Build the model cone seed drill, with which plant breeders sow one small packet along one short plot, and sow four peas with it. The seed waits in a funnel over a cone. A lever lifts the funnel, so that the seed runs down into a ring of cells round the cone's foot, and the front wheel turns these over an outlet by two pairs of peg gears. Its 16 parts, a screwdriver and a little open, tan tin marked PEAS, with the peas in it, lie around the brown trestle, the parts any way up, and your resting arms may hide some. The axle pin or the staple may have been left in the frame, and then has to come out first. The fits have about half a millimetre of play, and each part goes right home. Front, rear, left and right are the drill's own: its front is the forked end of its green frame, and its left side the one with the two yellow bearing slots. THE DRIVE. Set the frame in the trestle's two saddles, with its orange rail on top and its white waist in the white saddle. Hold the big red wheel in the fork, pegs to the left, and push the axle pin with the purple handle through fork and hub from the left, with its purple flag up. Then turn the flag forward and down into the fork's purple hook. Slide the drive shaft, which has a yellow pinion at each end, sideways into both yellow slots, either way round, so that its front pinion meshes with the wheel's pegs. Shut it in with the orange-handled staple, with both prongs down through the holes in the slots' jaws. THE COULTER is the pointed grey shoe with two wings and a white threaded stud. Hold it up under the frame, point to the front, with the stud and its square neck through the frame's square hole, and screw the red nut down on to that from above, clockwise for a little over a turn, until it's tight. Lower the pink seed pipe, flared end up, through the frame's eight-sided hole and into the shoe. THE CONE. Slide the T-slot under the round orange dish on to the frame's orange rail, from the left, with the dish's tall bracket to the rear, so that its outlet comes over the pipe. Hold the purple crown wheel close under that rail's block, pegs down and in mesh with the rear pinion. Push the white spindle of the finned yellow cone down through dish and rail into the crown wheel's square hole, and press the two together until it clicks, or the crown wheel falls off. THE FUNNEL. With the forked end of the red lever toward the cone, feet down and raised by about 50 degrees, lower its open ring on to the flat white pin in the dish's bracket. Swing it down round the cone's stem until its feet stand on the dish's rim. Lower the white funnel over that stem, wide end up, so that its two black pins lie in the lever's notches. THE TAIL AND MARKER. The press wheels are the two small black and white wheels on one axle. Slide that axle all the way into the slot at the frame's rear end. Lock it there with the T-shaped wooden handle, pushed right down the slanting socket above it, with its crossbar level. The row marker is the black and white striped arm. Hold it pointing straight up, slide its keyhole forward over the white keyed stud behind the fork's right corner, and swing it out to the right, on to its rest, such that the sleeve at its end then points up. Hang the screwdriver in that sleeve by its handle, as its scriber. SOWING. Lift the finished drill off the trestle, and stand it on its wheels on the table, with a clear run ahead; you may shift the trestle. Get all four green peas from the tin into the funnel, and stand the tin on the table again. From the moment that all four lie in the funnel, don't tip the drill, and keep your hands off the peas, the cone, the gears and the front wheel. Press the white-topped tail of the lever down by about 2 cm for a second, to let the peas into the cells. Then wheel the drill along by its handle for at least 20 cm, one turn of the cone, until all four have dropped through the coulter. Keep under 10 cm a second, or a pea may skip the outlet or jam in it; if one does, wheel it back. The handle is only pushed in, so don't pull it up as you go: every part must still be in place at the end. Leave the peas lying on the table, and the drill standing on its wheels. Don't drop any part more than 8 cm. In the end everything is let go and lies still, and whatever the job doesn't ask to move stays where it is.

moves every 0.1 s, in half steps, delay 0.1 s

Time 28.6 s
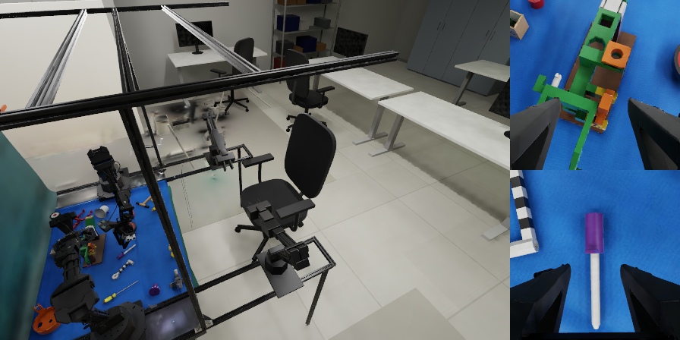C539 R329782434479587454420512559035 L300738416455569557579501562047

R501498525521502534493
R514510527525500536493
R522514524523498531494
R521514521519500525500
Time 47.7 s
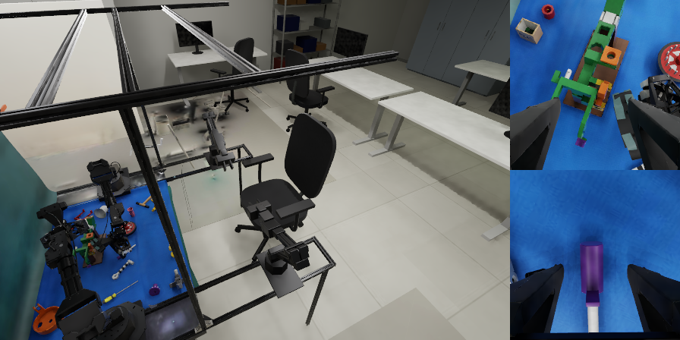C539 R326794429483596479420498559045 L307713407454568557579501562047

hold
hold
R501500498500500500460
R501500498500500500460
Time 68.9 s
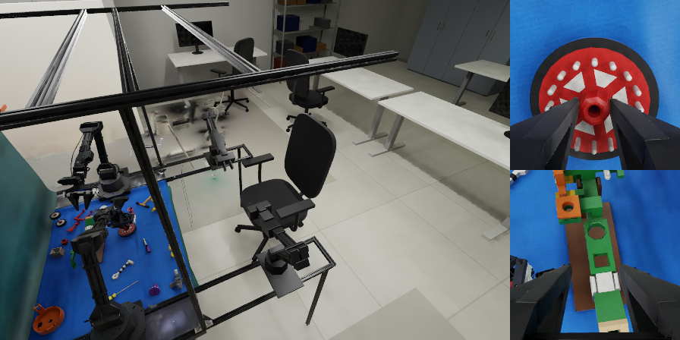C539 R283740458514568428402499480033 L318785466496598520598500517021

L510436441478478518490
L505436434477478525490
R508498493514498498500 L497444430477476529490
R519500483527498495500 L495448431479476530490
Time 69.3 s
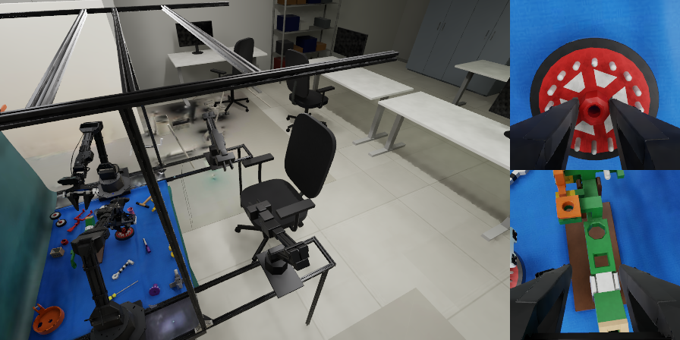C539 R283740459514570430402500480033 L320778454483599501594516532021

R533484463529496489496 L491452440485478533490
R545472446527492486500 L491456445486480533490
R537470454517494488500 L492462461490486526490
R540468453515492487500 L490462464492486527490
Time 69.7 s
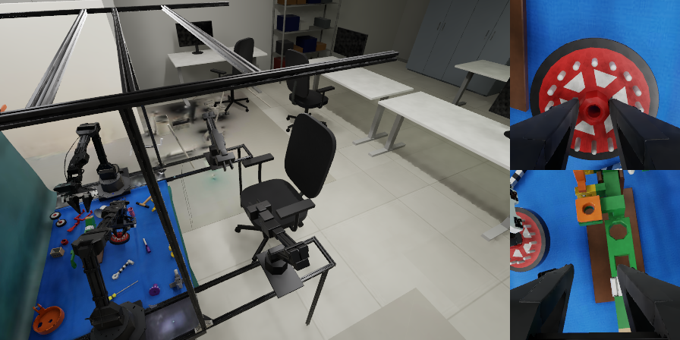C539 R289739453520579442403509478030 L320774446469594489586533540021

R547466447517488484500 L487462463494484532490
R541470455513490486500 L488464470496488527490
R545468455512488484500 L488464470497488530490
R553462450511486481500 L487460467496486536490
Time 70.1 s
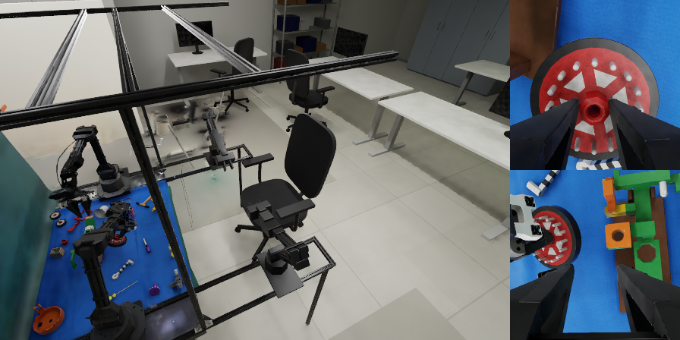C539 R296736445530583452405519473030 L319772441457588481576547545021

R541466460509488485500 L489464473497488530490
R537468460502490486500 L490462475500490533490
R538464452498492486500 L486458473501488540490
R526468464496494489500 L484452473503488546490
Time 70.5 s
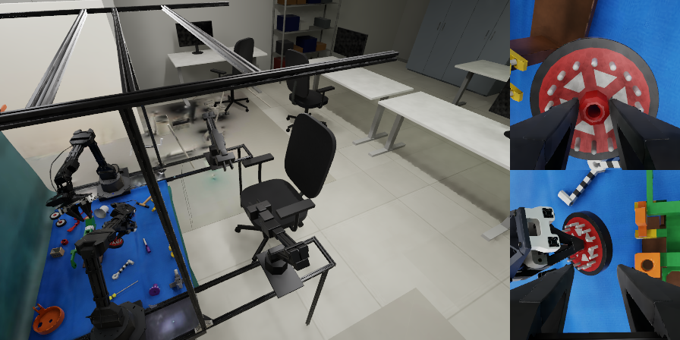C539 R304733438540582460409529469030 L318769437443579476563560549021

R513474482496496494500 L484450473504488548490
R504478495 L485448475507490550490
R504480497 L486446478509492551490
R501480498 L487446481510494549490
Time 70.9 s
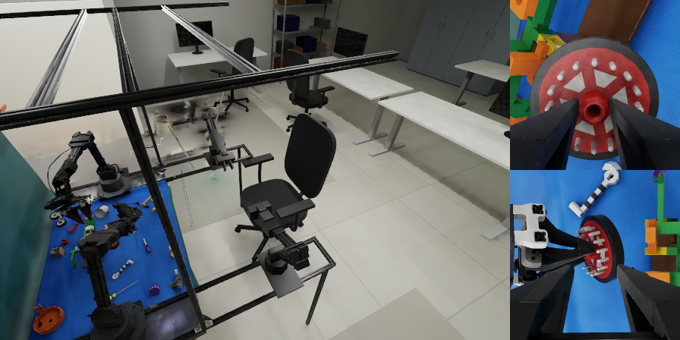C539 R306732434543581461411531467030 L317764433427562473542573555021

R501480498 L488444483513496548490
R500484500 L489442486515498549490
R500486500 L491442487515500547490
R500490500 L493452488511500534490
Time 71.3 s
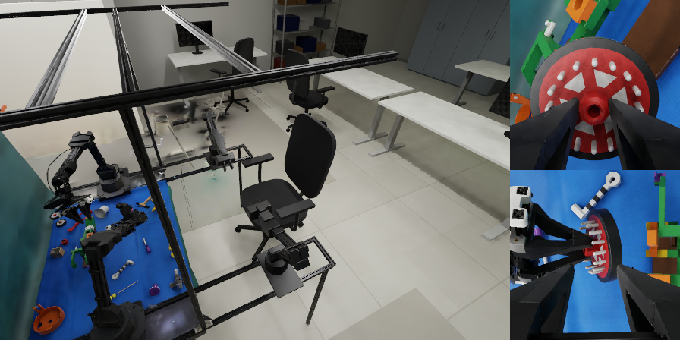C539 R306731434544581460411531466030 L317757431412541475518577562021

R502490501 L494456490511502529490
R499492502 L494456490512502530490
R501494503 L495458491513502528490
R501494503 L497458492510502525490
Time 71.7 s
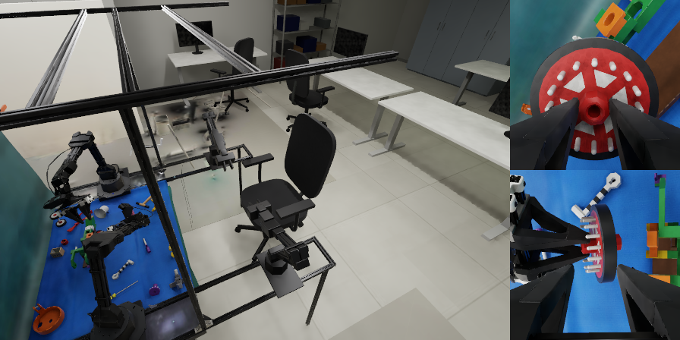C539 R306730434544581460411531466030 L316753430407531478509575565021

R499496502 L496460494509504524490
L494460493510504525490
L494460493512504526490
L496466494509504519490
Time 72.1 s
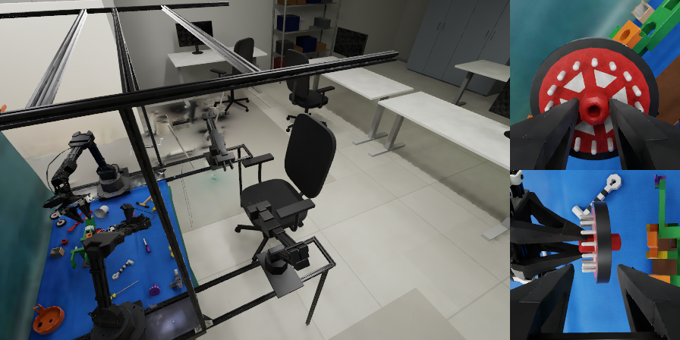C539 R306730434544580460411531466030 L316750430404521481503573569021

L496470494506502511490
L496476494505500509490
L496478494504500506490
L496478494504500506490
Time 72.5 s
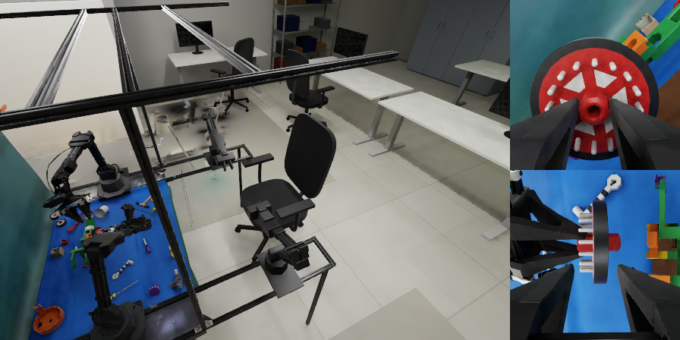C539 R306729434544580460411531466030 L316749430403518483501571570021

L496480494503500508490
L497482496504498506490
L499490497
L498494499
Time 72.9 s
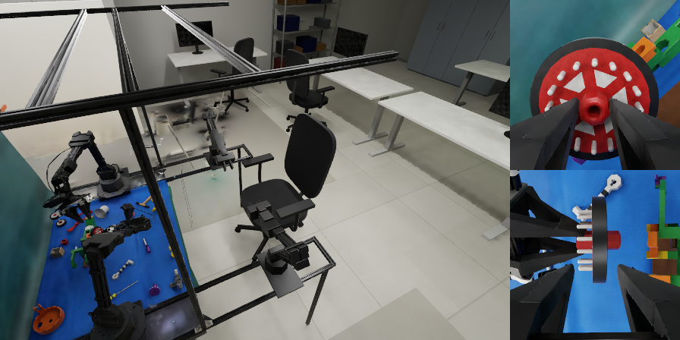C539 R306729434544580460411531466030 L316747429403515483499571571021

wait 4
R501502498
R500504496
R500508491501500498500
R501510489
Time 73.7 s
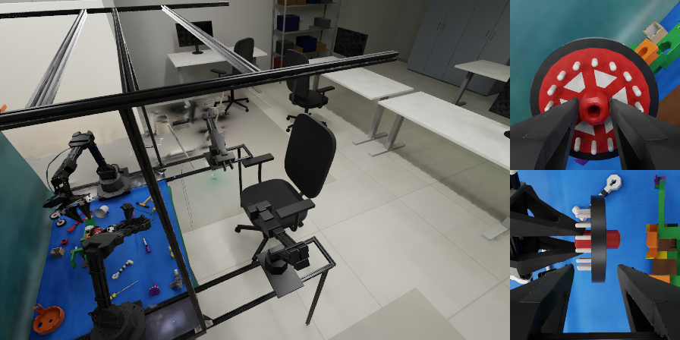C539 R306729434544580460411532466030 L316746429403515483498571571021

R508520484
R514526480499500497500
R518536480
R521542483
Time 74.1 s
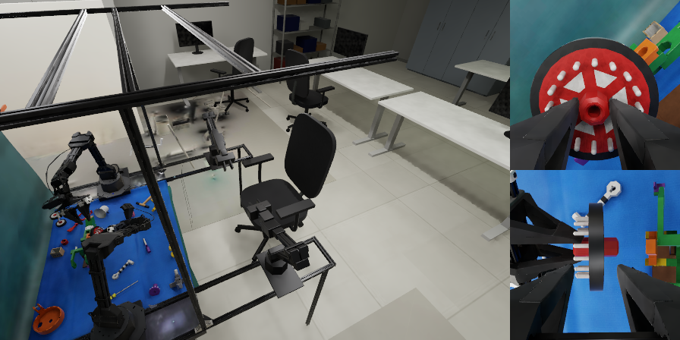C539 R306730432545579458412532466030 L316746429403515483498571571021

R518540491506498501500
R520542494508498502500
R519538493506498501500
R519532493
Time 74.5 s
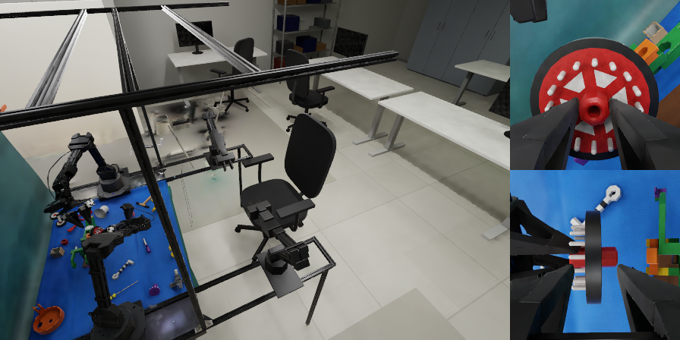C539 R308734430545579458412532466030 L316746429403515483498570571021

R516528494
R516530494
R518530495
R518532495
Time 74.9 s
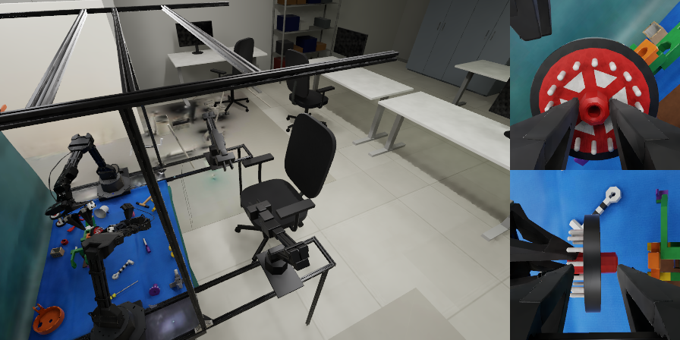C539 R309736428545579458412533466030 L316746429403515483498570571021

R517532497506498501500
R515528501506498501500
R513522500
R511516501
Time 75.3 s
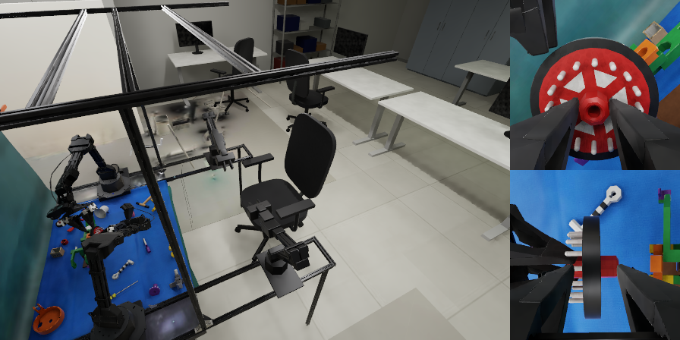C539 R310738428545579459412533467030 L316746429403515483498570571021

R509518500
R509516500
R511516501
R509510500
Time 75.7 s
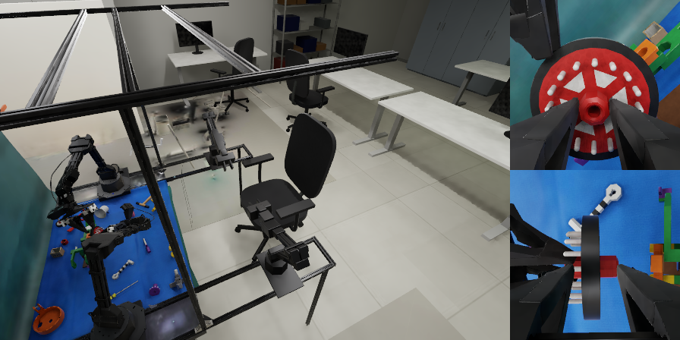C539 R310740428545580460412533467030 L316746429403515483498570571021

R506506501
hold
hold
R500498500500500500470
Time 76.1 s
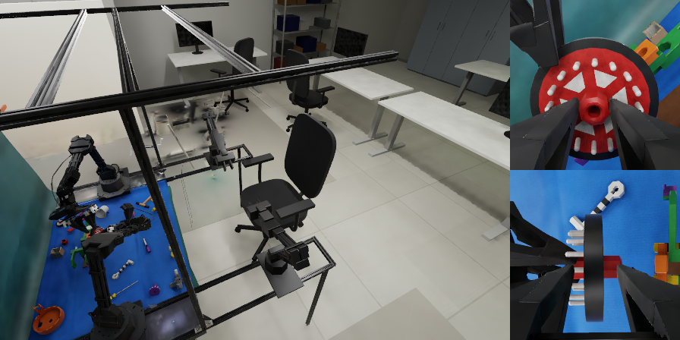C539 R311740428545580460412533466030 L316746429403515483498570571021

R500500500500500500470
R500500500500500500484
R500502500499500502487
R500502500499500502487
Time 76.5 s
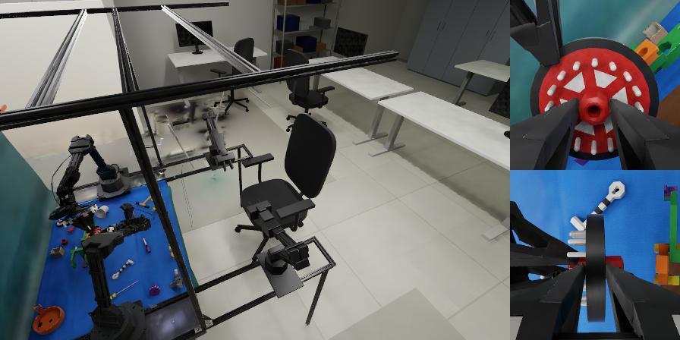C539 R311740428545580460412533466014 L316746429403515483498570571021

R498502499500500500487
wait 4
L500502500498500499514
L500500500500502500510
L500500500500500500507
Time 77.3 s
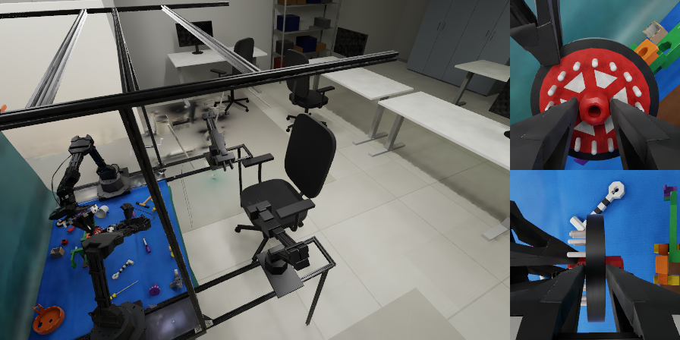C539 R311740428545580460412533466014 L316746429403515483498570571026

R498496499
R498496499
R499496502
L520498500497500501500
L539492503
L551496513493508497500
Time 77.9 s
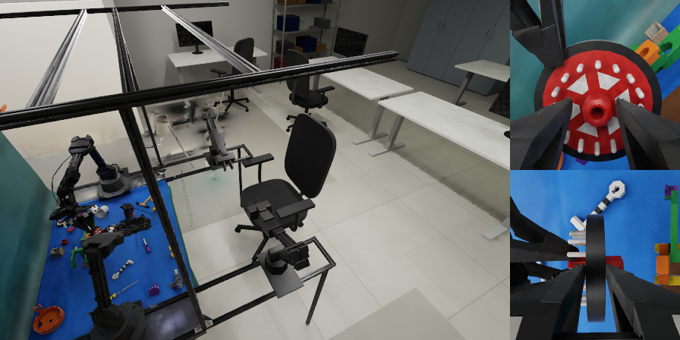C539 R312741428545580461412533466014 L317746429403514482498570571030

L553504523486514491500
R478480485498502504490 L544506525479520488500
R459462470497504505490 L534502522474524485500
R454452447493506506490 L526500515475524488500
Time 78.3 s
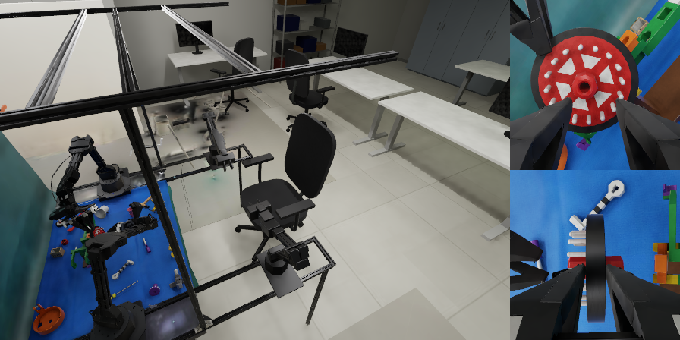C539 R310739427545580461412532466014 L325746433402518490507577563030

R458458434490506506490 L522502510477522492500
R469462430490504506490 L522504506478520494500
R479470424489502508490 L520506505478518496500
R483478419489502508490 L520506505478520496500
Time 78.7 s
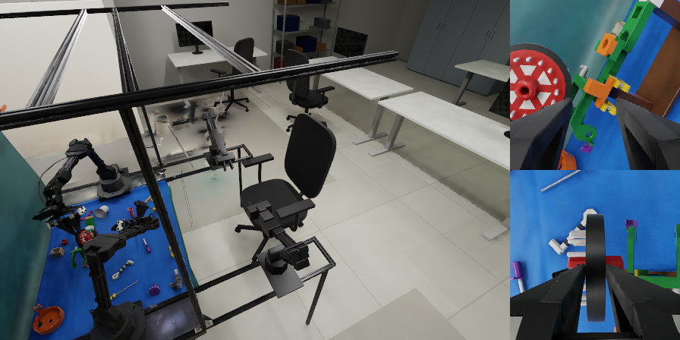C539 R303732416540580455410527466014 L329746435403523499519584551030

R485486415491502509490 L521506503478520496500
R487488443493502506490 L515504501484514497500
R495504445492502507490 L515506501484514497500
R504516435491502509490 L515508501481516498500
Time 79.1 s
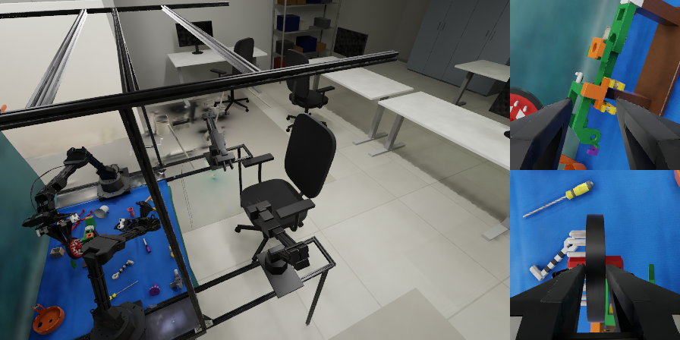C539 R301730403536579451409520465014 L332746437404526507526589538030

R510526423490500511490 L520508500478520499500
R511516448492500507490 L516508499485514499500
R520526458494500508490 L516508499485514499500
R528536460494498508490 L518508500480516500500
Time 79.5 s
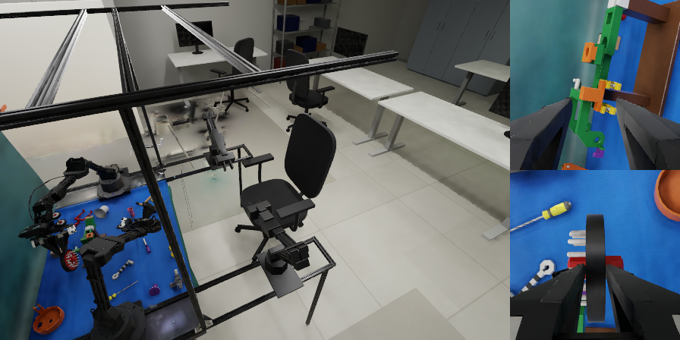C539 R300736392531580448407514465014 L335746437405528512530592527030

R532554455495498511490 L520508500478520499500
R528536469497498507490 L516508499485514499500
R526536477496500509490 L516510499485514499500
R522546477496502509490 L519512498479518501500
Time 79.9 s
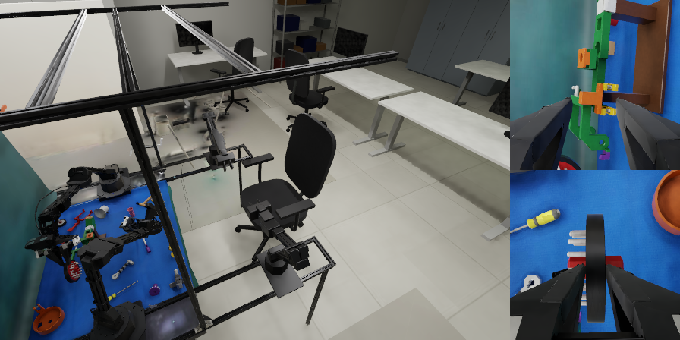C539 R303745387528581448407509464014 L337747438406530518533593516030

R524560476495502511490 L521512497478520501500
R511556496500502513490 L528514498473526501500
R493548514506504516490 L530516497471530502500
R486528529509504513490 L533516496468530503500
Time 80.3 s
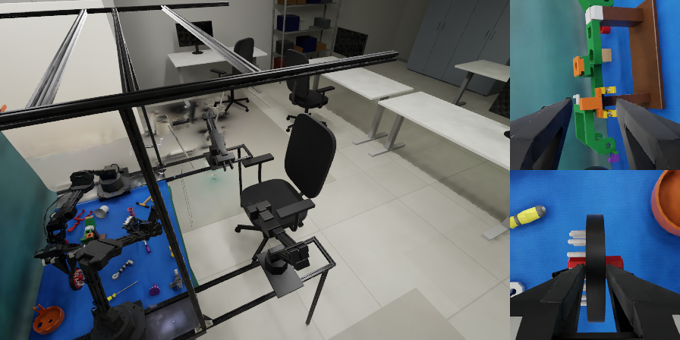C539 R304758385521584450406503465014 L341748438409533525533594498030

R485494533505504509490 L534518494467530504500
R492464521 L533522491467530504500
R499450506493502501490 L531524490469532505500
R503454499492500498490 L530524488469532505500
